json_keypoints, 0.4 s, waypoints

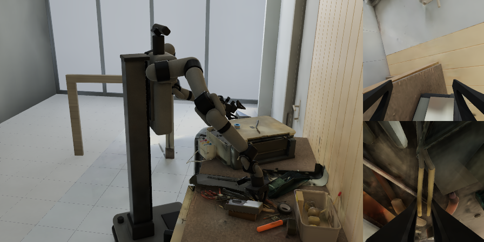R 327 -557 14, 14 -17 -97, 93 37 7, 19. L 674 266 138, 91 -5 -42, 35 -45 82, 88. Base. Camera -484 -1721 906, 33 88 -34, 94 -35 0
{"right": {"points": [310.1, -536.7, 130.9, 309.0, -564.5, 12.5, 345.3, -550.0, 15.3]}, "left": {"points": [565.5, 272.5, 188.3, 693.2, 241.6, 182.7, 655.6, 290.3, 94.1]}, "base": [0.0, 0.0, 0.000]}

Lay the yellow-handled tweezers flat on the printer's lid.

{"right": {"points": [310.8, -536.5, 134.2, 318.8, -560.0, 16.3, 337.3, -552.6, 17.8]}, "left": {"points": [565.4, 272.5, 188.4, 693.2, 241.5, 183.0, 655.6, 290.3, 94.1]}, "base": [0.0, 0.0, 0.001]}
